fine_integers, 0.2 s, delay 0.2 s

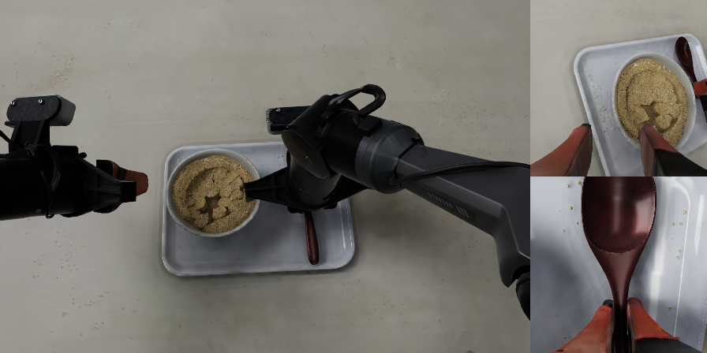R 310 -59 23, 8 -1 -100, 6 -100 1, 9. L 306 164 122, 37 -54 -76, -31 -84 44, 30. Camera 64 9 642, 42 -2 -91, -4 -100 0
31000,-5855,2294,31284,959,1286,939,30566,16362,12164,25215,-2760,6135,2985

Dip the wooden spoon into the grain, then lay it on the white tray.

31233,-5964,2459,31347,570,1380,2368,30567,16362,12164,25215,-2760,6135,3100
